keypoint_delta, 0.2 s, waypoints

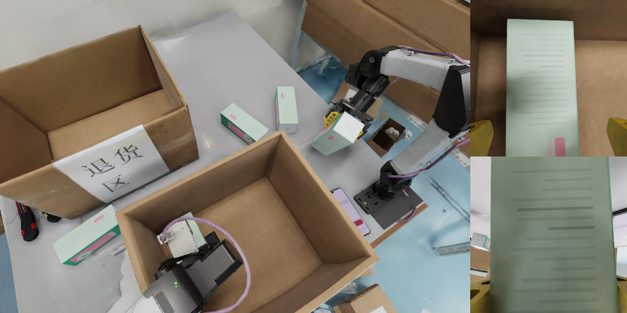R 320 639 431, -53 66 -53, 81 22 -54, 68. L -103 651 85, -17 84 52, 86 -13 49, 83. Camera 777, 0 88 47, 100 0 0

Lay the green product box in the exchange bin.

R471404453531523506467520561 L501447509510487511520511502
